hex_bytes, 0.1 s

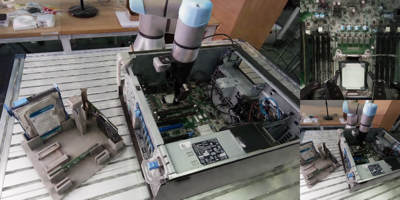R 134 470 483, 0 100 0, -32 0 95, 52. Camera 512, 8 71 70, 99 -11 0

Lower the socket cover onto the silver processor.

7FE8047CD800800800643
